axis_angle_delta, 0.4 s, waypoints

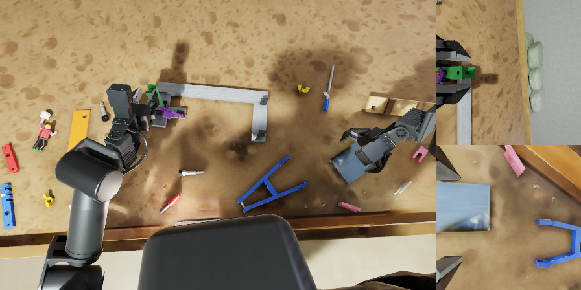R 313 -452 52, -9 26 -96, 88 46 4, 107. L 534 161 182, 89 -20 -42, -22 -98 0, 38. Camera 146 -2 848, 30 -4 -95, -11 -99 0

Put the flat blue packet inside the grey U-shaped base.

right position: -1.0 -3.3 -0.4; rotation: -0.45 0.54 -0.71 3.3; gripper: 10.6
left position: 0.0 0.0 0.0; rotation: -0.29 -0.39 -0.87 0.1; gripper: 3.9
